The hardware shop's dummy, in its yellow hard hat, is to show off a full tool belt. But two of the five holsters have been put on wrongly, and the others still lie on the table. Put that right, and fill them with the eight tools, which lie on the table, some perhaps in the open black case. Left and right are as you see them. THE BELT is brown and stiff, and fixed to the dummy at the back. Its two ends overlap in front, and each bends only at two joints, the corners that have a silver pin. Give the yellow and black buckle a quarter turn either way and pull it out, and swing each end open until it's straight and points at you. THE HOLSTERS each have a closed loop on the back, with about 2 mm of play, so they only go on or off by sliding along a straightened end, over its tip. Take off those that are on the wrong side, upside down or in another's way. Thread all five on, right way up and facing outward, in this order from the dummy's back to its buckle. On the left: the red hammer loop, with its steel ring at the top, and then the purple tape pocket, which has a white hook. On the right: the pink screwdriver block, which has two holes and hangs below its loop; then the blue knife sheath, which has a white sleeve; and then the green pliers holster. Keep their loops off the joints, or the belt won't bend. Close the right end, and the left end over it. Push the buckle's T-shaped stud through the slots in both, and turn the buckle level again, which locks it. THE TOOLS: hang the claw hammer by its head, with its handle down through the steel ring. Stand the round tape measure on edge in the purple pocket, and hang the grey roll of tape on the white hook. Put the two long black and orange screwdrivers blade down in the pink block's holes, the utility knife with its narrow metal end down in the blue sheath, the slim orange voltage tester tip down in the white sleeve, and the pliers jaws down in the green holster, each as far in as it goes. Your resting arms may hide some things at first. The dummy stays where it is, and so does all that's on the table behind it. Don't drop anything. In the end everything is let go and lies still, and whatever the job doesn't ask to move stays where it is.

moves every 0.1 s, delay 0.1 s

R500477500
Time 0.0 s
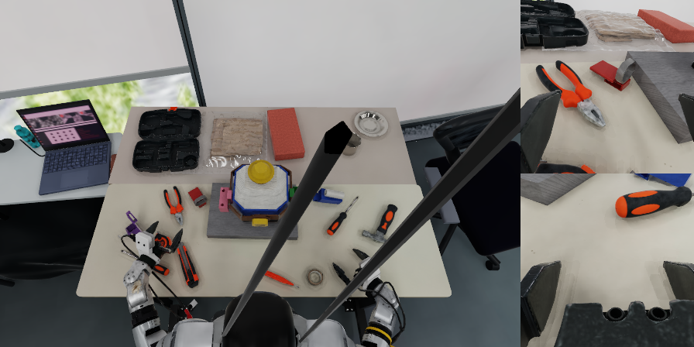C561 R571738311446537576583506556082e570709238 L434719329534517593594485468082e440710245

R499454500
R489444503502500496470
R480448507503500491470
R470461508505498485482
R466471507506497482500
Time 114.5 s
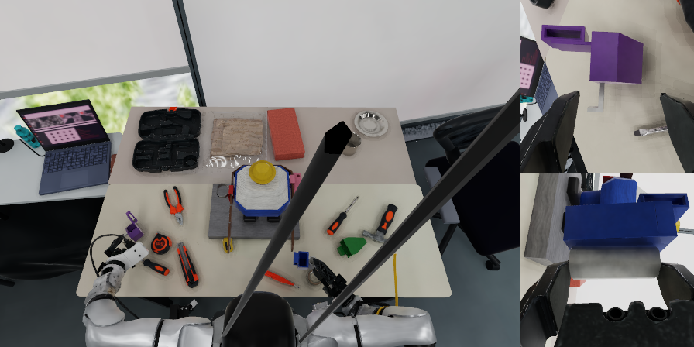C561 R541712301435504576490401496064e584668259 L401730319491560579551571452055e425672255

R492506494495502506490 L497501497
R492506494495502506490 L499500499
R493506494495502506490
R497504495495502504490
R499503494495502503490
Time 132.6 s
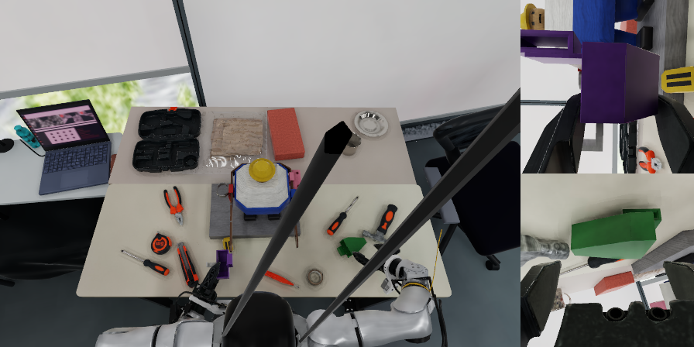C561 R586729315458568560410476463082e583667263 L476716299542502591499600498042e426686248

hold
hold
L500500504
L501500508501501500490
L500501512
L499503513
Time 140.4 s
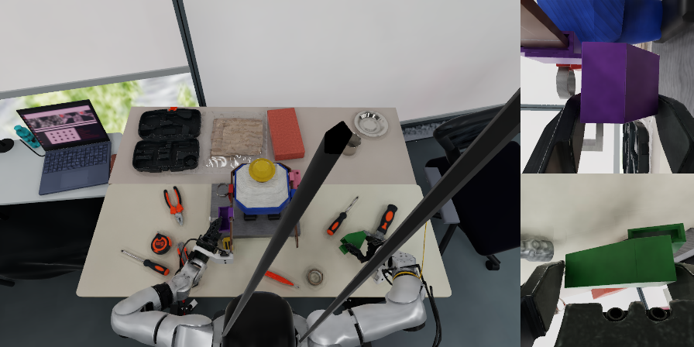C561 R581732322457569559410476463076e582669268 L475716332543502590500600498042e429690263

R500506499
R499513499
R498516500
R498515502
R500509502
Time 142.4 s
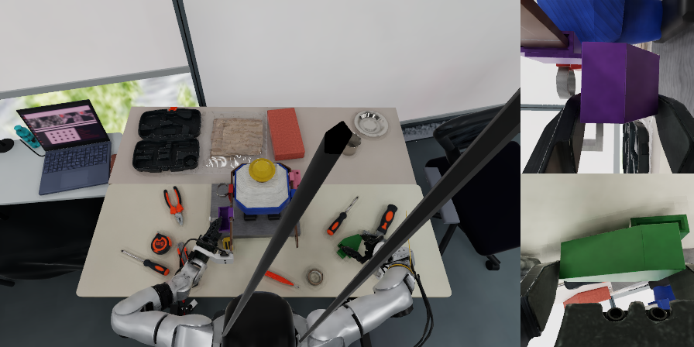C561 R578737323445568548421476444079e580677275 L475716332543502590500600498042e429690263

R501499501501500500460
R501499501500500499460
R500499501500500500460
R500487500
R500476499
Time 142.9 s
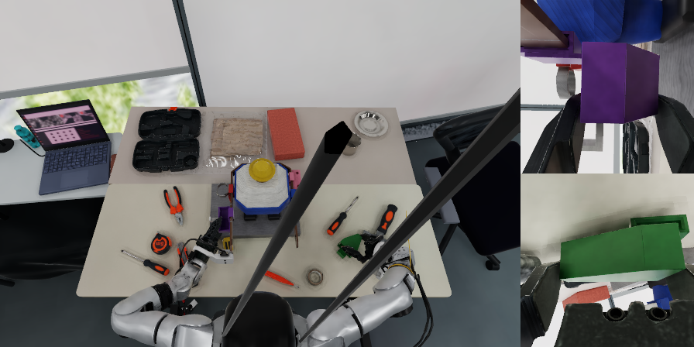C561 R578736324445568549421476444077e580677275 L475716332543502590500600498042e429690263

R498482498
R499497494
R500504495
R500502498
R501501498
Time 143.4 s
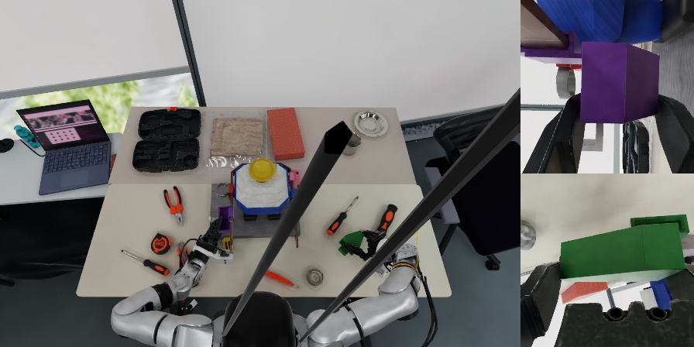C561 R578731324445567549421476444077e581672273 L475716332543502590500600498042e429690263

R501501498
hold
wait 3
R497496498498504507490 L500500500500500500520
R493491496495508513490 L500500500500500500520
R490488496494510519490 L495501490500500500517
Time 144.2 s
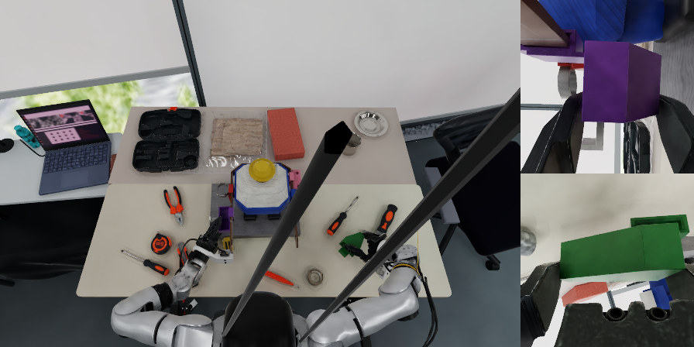C561 R578731322444568548420472446077e581672273 L475715333543500590500600500051e429690263

R488486497494510521490 L489508479497500501500
R487487497495510521490 L486509471497500502500
R487487497494510521490 L486508470497500501500
R485488497494510522490 L491508480497500501500
R484489496493510522490 L496509489496500501500
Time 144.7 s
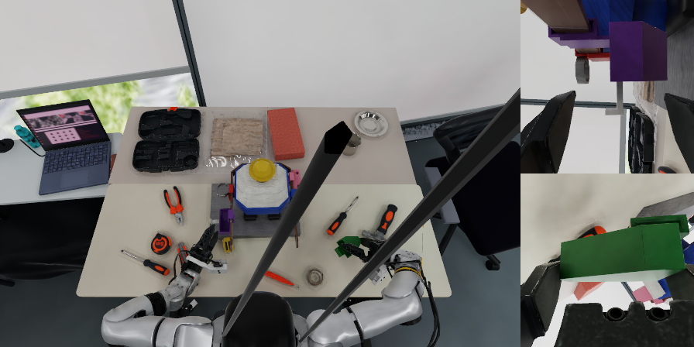C561 R574726320434556550425445462077e582671271 L471713324543497590501600503060e427686258

R481488494494510522490 L498510495495500502500
R479488493494509522490 L498511496495500502500
R475487492494509522490 L497512496495500502500
R473488491494509522490 L497513496495499502500
R470488489494510522490 L497511497495499502500
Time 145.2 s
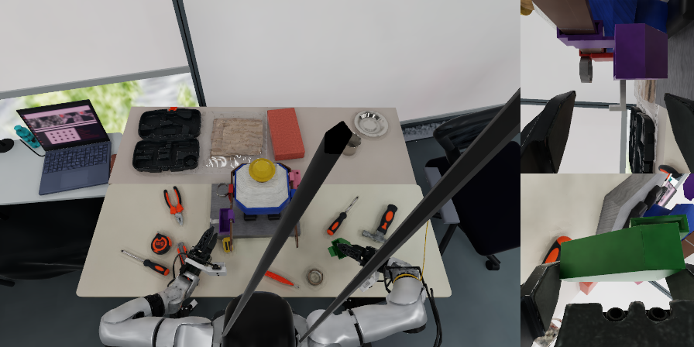C561 R566722315427540555441422480077e583669267 L471713323543497590501600502060e426684257

R467488488495509522490 L498507499497499502500
R464488486494509522490 L499503499
R463488485495509522490
R462489485494509522490
R464490486494508521490
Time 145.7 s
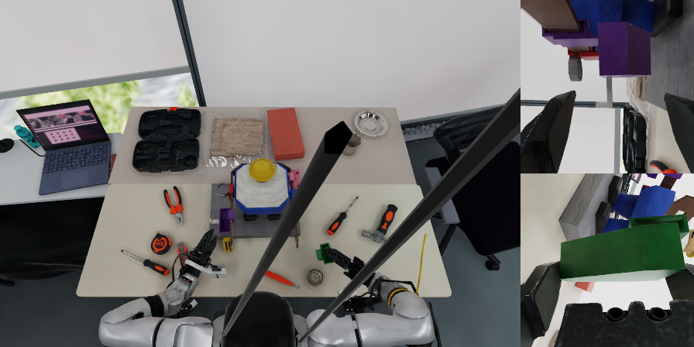C561 R553717309426523563465406494077e584666260 L471716322543501590500600499061e426684257

R474493490495506515490
R479494492496505513490
R482495492496505511490
R481495492496504511490
R483495493496503510490
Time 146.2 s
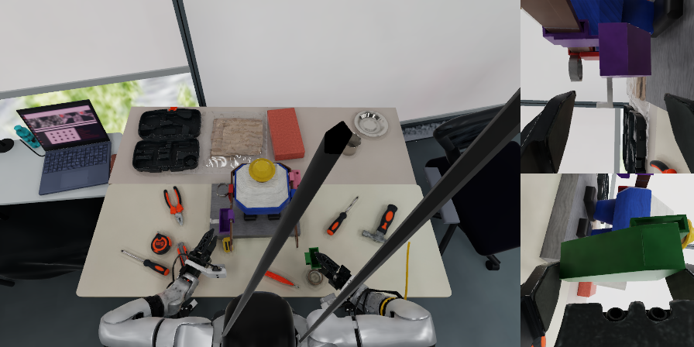C561 R543714304428513568485401503077e584666259 L471715322543501590500600499061e426684257

R486497494496503508490
R490498496497502506490
R491499499497501505490
R491499501497501505490
R489498502497501506490
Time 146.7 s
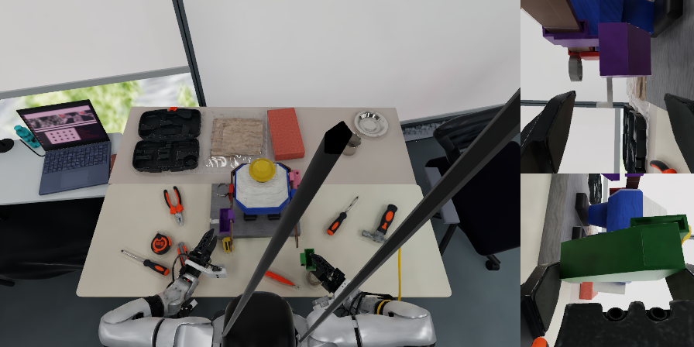C561 R539713303430510570492400506077e584667259 L471715322543501590500600499061e426684257

R489497502497502506490
R490497502497502506490
R492498501498501504490
R494499500499500503490
R496499499
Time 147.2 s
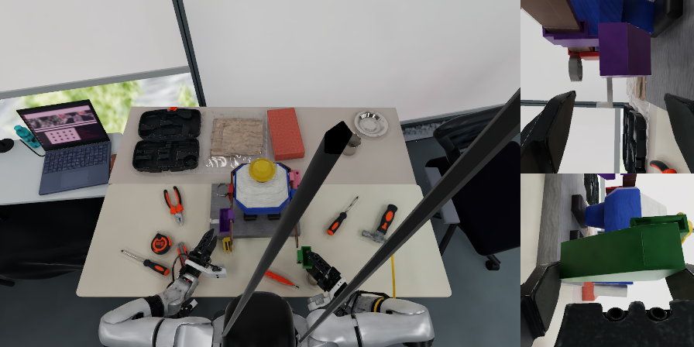C561 R537713304431508572497400508077e584668261 L471715322543501590500600499061e426684257

R496499499
R496499499
R496499499
R497498499
R498499499
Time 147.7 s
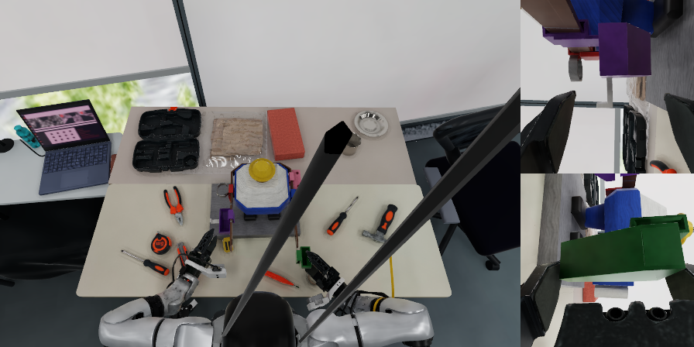C561 R536713304431508572498400509077e584668261 L471715322543501590500600499061e426684257

hold
hold
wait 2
R500500504
R500499509
R500499513
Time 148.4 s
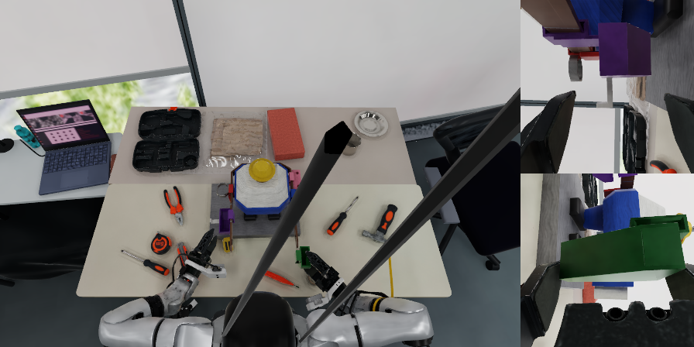C561 R536712305431507572499400509077e584668262 L471715322543501590500600499061e426684257

R501500514
R500501513
R501501512
R501500511
R501499510
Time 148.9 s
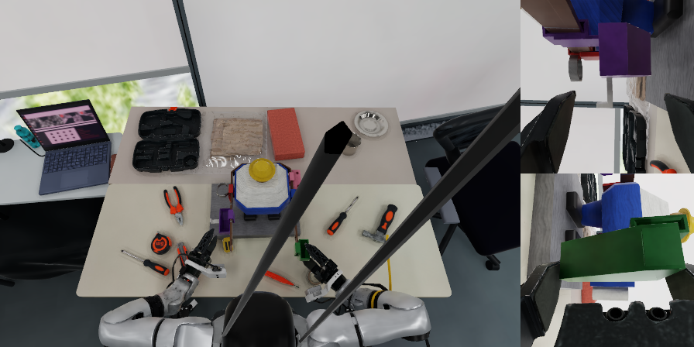C561 R535713310431507572499400509077e583669264 L471715322543501590500600499061e426684257

R500499510
R500500510
R501500508
R501500505
R501499503
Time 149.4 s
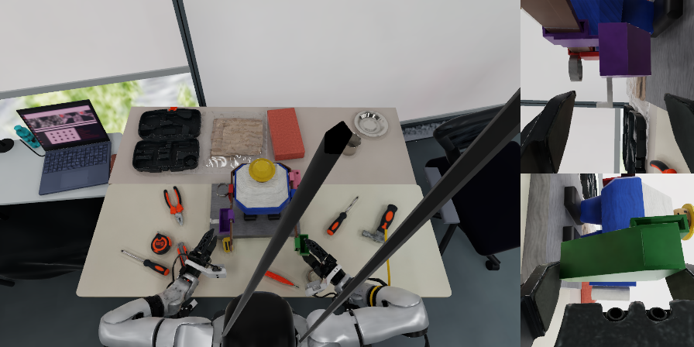C561 R535713313431507572499400510077e583669266 L471715322543501590500600499061e426684257

R500499502
R500499502
R501499502
R501499502
hold
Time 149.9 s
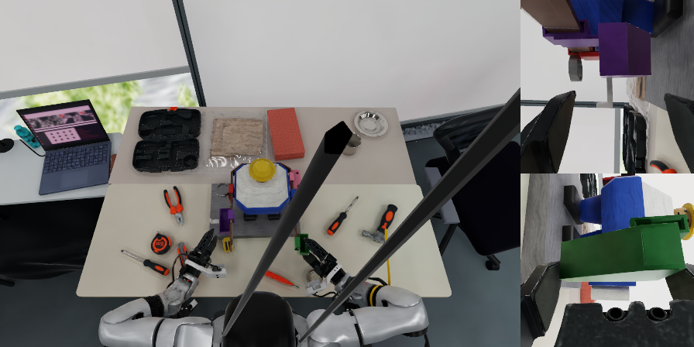C561 R535713313431507572499400509077e583669266 L471715322543501590500600499061e426684257

hold
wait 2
R500499507
R499499514
R499499520
R500500522
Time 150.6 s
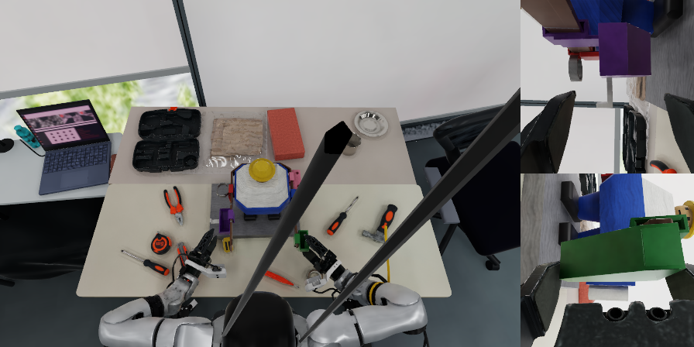C561 R535712317431507572499400509077e583670267 L471715322543501590500600499061e426684257

R500499523
R501499524
R501499525
R501499525
R501498517
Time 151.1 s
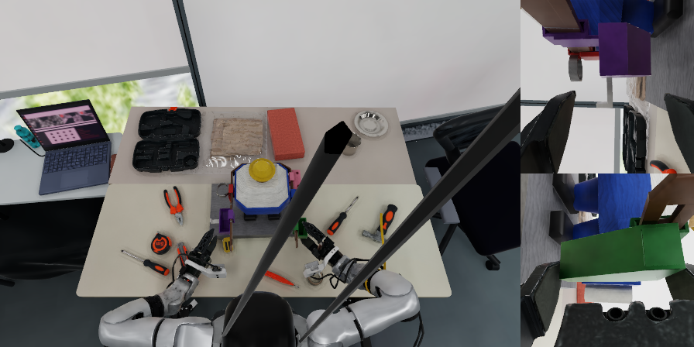C561 R535713326430508571499400510077e581671273 L471715322543501590500600499061e426684257

R501498515
R500498515
R500497517
R501497512
R501497510
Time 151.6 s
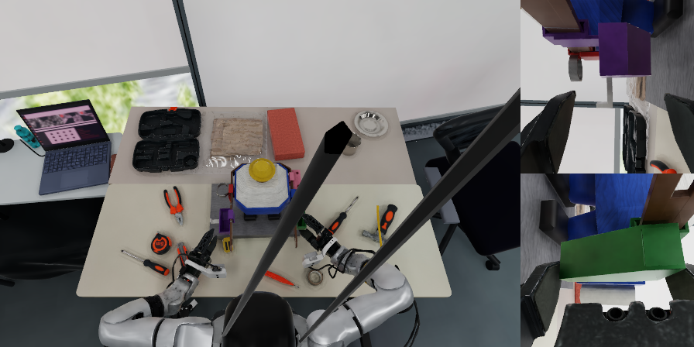C561 R534713332430508571499401510077e579672277 L471715322543501590500600499061e426684257

R500497510
R500497511
R500497511
R500497511
R500497510
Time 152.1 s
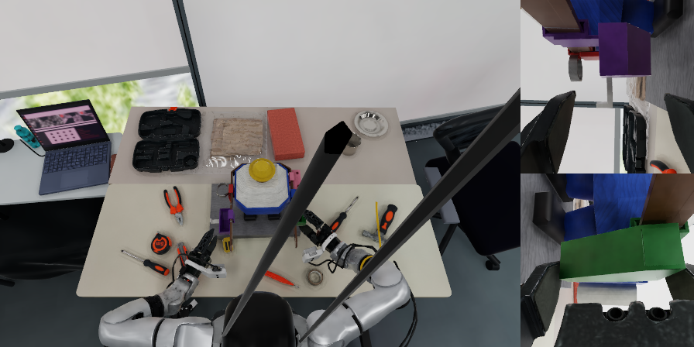C561 R534713336430508571499401510077e578673279 L471715322543501590500600499061e426684257

R500497507
R500497504
R500497503
R500497503
R500497503
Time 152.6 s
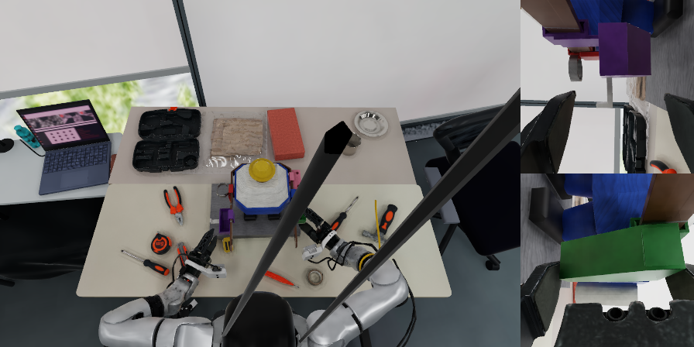C561 R534713337430508571499401510077e577673280 L471715322543501590500600499061e426684257

R499498502
R499498501
R500498501
hold
hold
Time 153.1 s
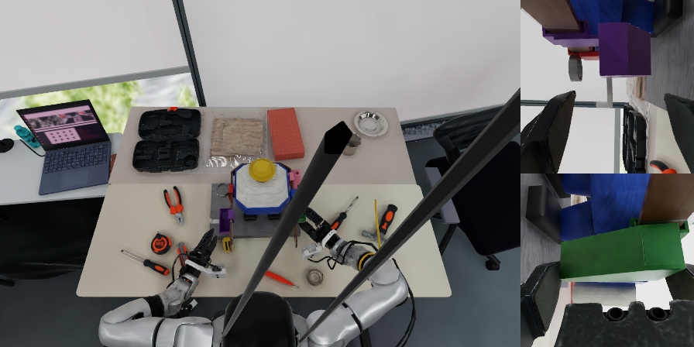C561 R534712338430508571499400510077e577673280 L471715322543501590500600499061e426684257

hold
hold
R500500500500500501514
R500500500500500501506
R500500500500500501505
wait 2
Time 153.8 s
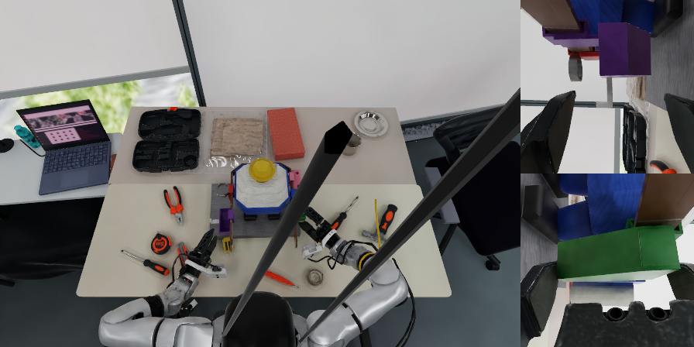C561 R534712338430507571500400509082e577673279 L471715322543501590500600499061e426684257

hold
R509501491
R518500481
R520497471501497499460
R517496465502493500460
R504491462503489501460
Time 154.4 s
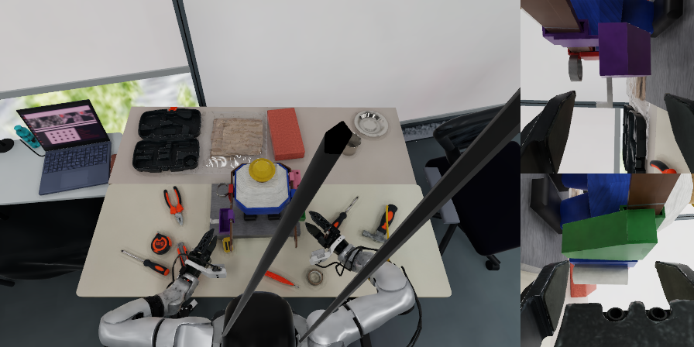C561 R541710332431505572500400507058e580671275 L471715322543501590500600499061e426684257

R495493462501488500460
R490494466501488500465
R492497477500492500482
R491499482500493499500
R491498484501495498500
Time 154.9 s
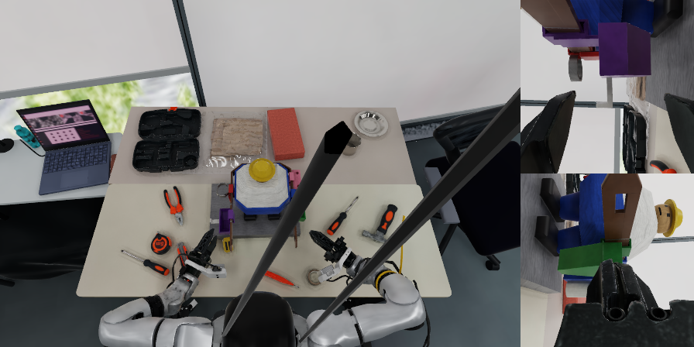C561 R540706320422501562501400504000e582668268 L471715322543501590500600499061e426684257

R491498485501495498500
R492499487501496498500
R493500489501496498500
R494500490501496498500
R495500491501497498500
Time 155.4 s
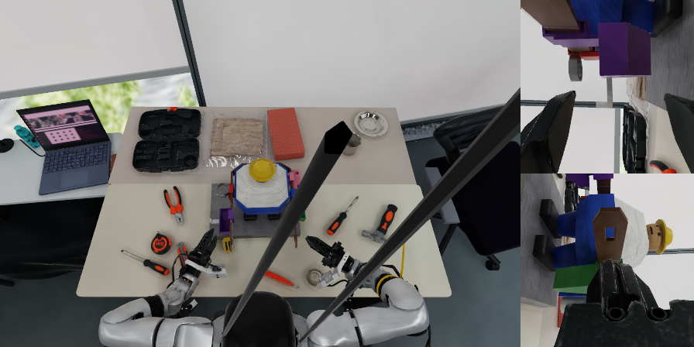C561 R537704315418500557501400501000e583667266 L471715322543501590500600499061e426684257

R495500491501497498500
R495500492501497498500
R496501494
R498502496
R500503497
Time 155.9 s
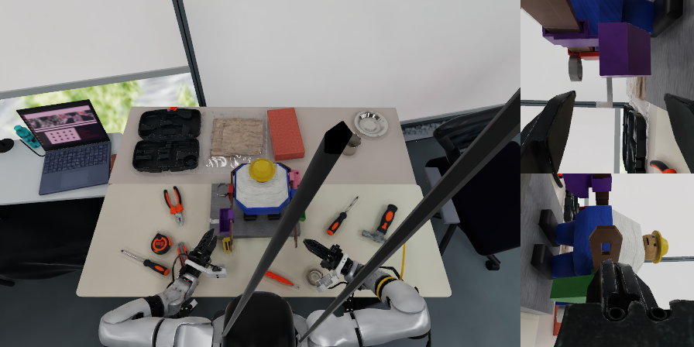C561 R535703313416500555500400500000e583667264 L471715322543501590500600499061e426684257

R500503498
R500503498
R500502498
R500502498
R500502498
hold
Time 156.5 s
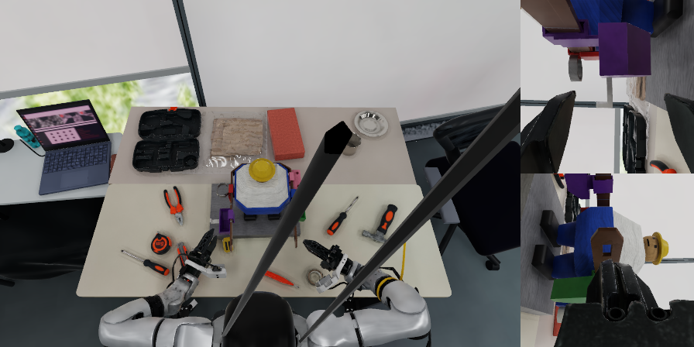C561 R535703313416500554499400499000e583667264 L471715322543501590500600499061e426684257

hold
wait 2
R488501503499501501500
R476500507500502501500
R468499511500505501500
R467497514500507501500
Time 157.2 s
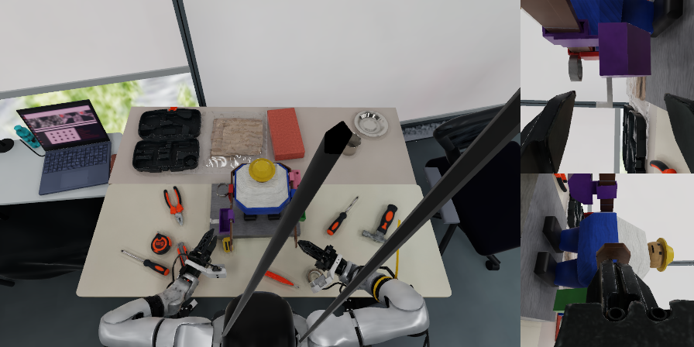C561 R530704313416502555498400500000e582667266 L471715322543501590500600499061e426684257

R468497517500508501500
R469497520500508501500
R473497524501509501500
R475496526501510501500
R481496529501511501500
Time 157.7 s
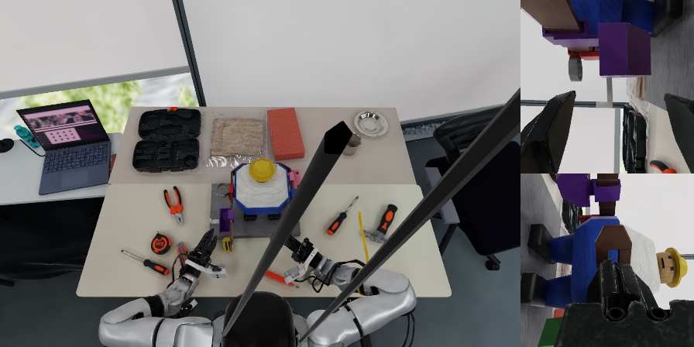C561 R515704320422501562499400500000e579671276 L471715322543501590500600499061e426684257

R486496530501512500500
R494496522501509500500e493510510
R500496519501508500500e496508505
R501495519502507500500
R499492515503504501500
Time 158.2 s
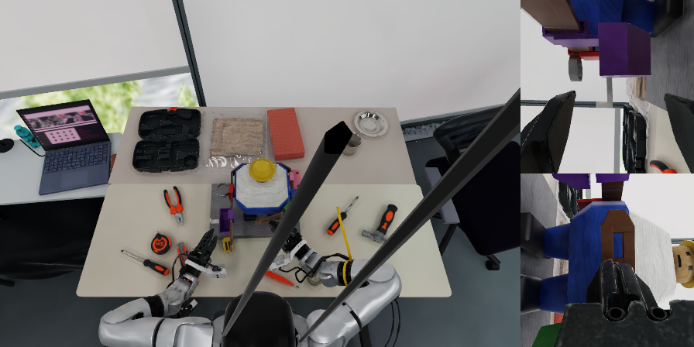C561 R511705329431502572499400502000e575676282 L471715322543501590500600499061e426684257

R499494509502502501500
R501494499
R502494494
R503494491
R501495490
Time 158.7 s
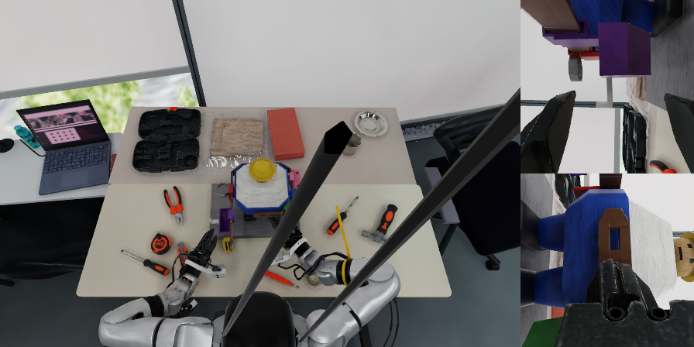C561 R512705330433502575499400502000e575676283 L471715322543501590500600499061e426684257

R500495491
R499495491
R500496491
R500496492
R499495495
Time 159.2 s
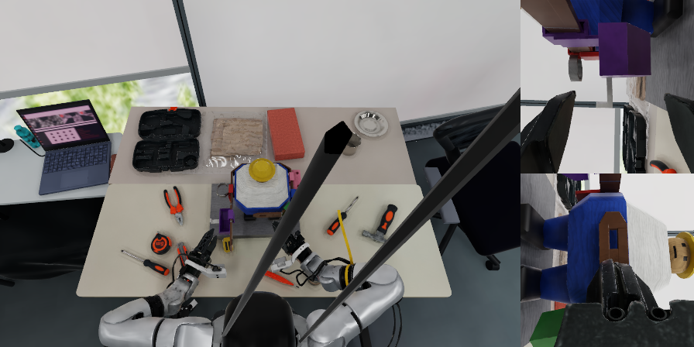C561 R513705327434502575499400502000e577676281 L471716322543501590500600499061e426684257

R497495497
R497495499
R497496499
R497496499
R497496499
R497496499
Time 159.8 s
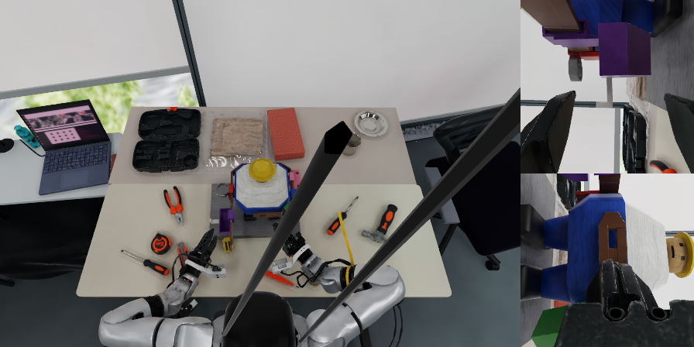C561 R514704326433502575499400501000e577676280 L471716322543501590500600499061e426684257

R498497499
R498497499
R499498500
hold
hold
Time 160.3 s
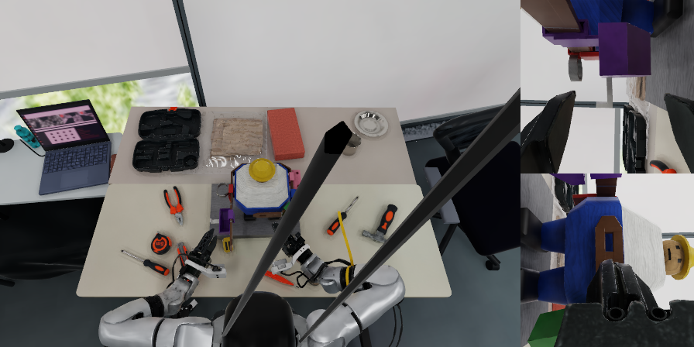C561 R513704326433501574499400500000e577675280 L471716322543501590500600499061e426684257

hold
R506504497496500496540 L504493487500505500460
R512508493493500491540 L508486475500511500460
R514512489489500489535 L512480467501514499460
R517517487487500486515 L518478466501519497472
R520520486485500484500 L519477466500521497487
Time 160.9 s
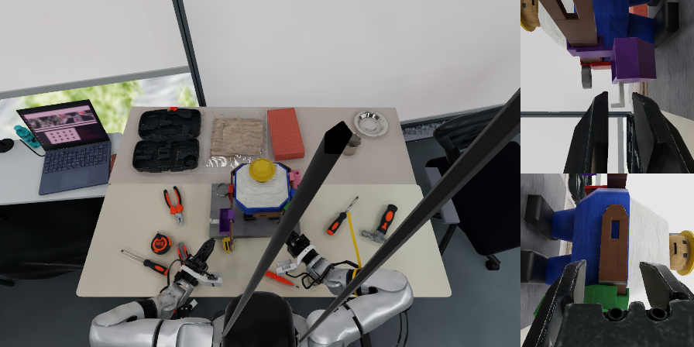C561 R518705324434512574489401506044e579671275 L472711315552502585498600499007e425676255

R523521487484500482500 L519481478500523498500
R522522488483499481500 L519485488499523498500
R523521491483500481500 L521490501500519498500
R524522493483501481500 L523496507499515500500
R526521496482503482500 L529499511499506500500
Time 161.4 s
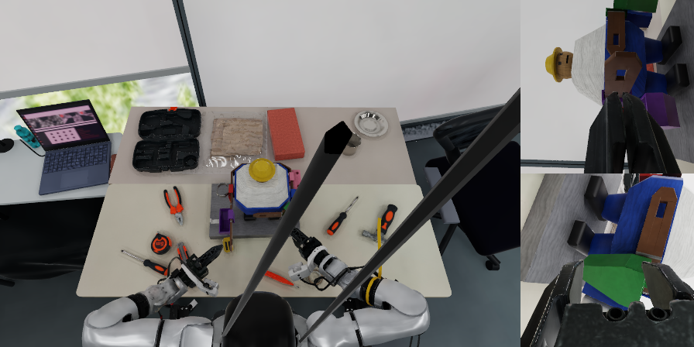C561 R528711321443544569463411526046e582665265 L480703309575499566501600500000e426670256

R526519499483503483500 L532500513500499501500
R528518501482504483500 L534499516500493501500
R529517503482505484500 L533497519501492501500
R530516504482505484500 L529497524501491501500
R529516506483504483500 L527498526502490501500
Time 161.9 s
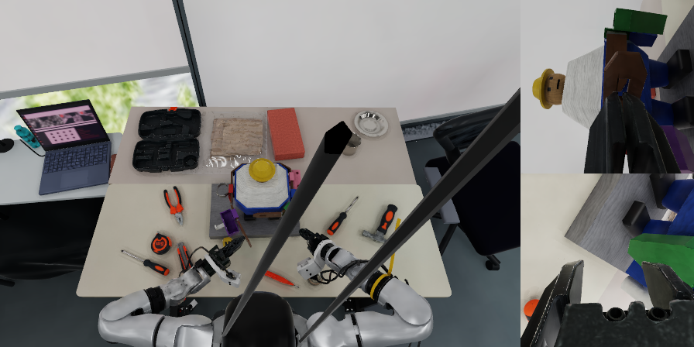C561 R539718321461572557442432545046e582663263 L495703316574500567502600498000e427683261

R530515507483502483500 L520499530501489502500e520539519
R531514509484502483500 L515499532501489502500
R532514511485503482500 L505498530502489502500
R532514513486503482500 L499496527503490502500
R531513513487504483500 L496497517502493501500
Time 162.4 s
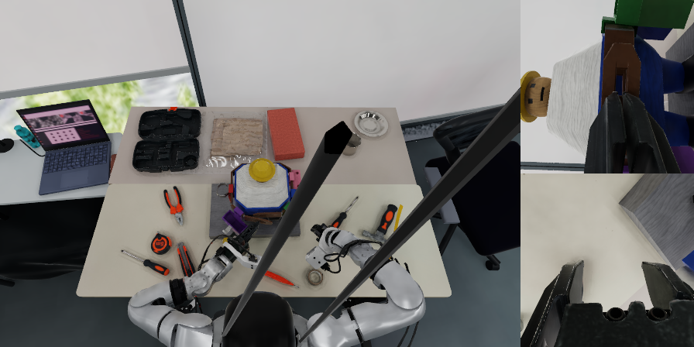C561 R551724325485591539427463557046e580663271 L504704327565501576501600498000e435698269

R529511512488504486500e492508521 L497497509502497501500
R525509509490504488500e493509517 L497496506502498500500
R519505509492503491500 L495496500502498500500
R514500510495503493500 L494496496502497500500
R513502506496503495500 L494495494502498500500
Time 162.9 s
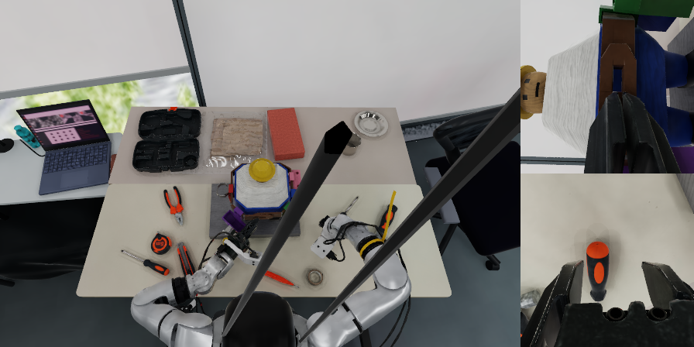C561 R560729330505597525423488562046e576665280 L503705329562502579500600497000e435699270

R511503504496503496500 L499493491
R510504503496503496500 L500494491
R510504503496503496500 L500493491
R510503502496503496500 L500494491
R508503502496503497500 L500494492
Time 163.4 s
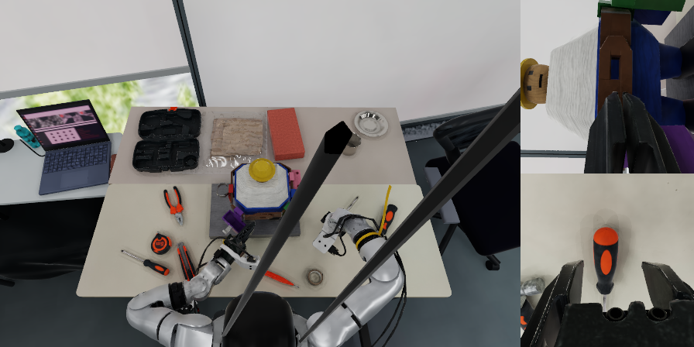C561 R564730332513597520423497564046e573667284 L501705326561502580500600497000e434698267

R506502500497502499500 L501494495
R504501499 L502494497
R503500499 L502495498
R503500499 L502495499
R502500499 L502496499
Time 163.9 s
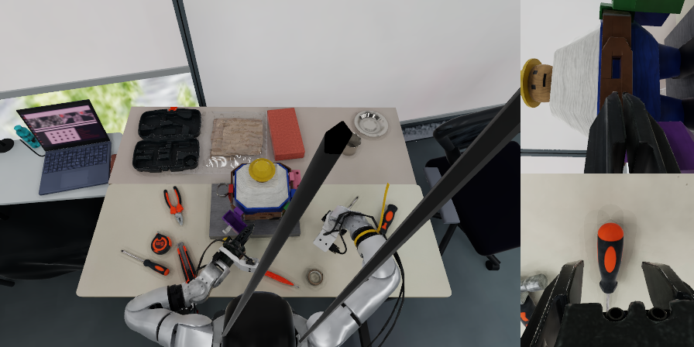C561 R565731333515597518423500564046e572667286 L500704325561502580500600498000e433698266

L502496499
L502496499
L502497499
L502498500
hold
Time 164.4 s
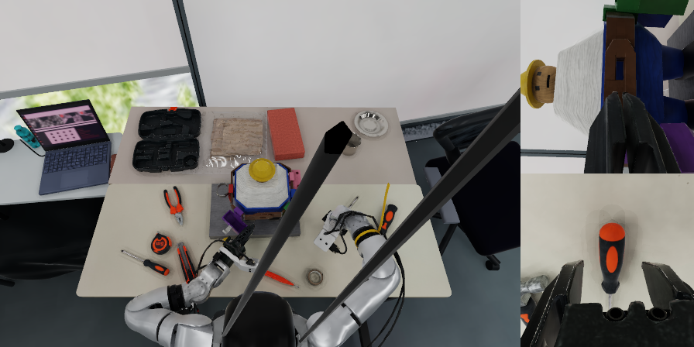C561 R565731332514597517424500565046e572667286 L501703324561500579500600499000e433698266

hold
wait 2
L495504496497499493540
L490509491495499486540
L486512490492497480540
L486511490492497479520
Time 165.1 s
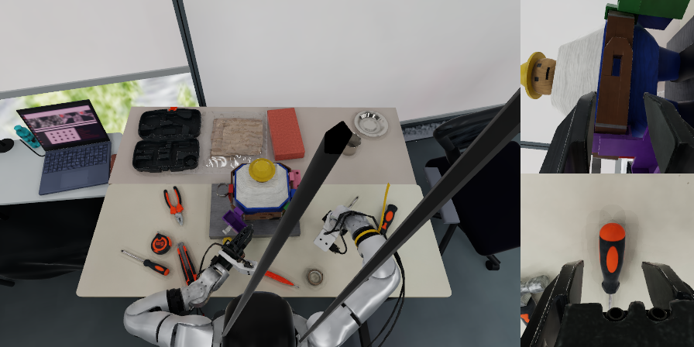C561 R565731332514598517424500565046e572667286 L499705322560497580511599496037e433699263

L486511491491495479507
L486512491490494480500
L486513492489493481500
L486513493489493481500
L487512494489492481500
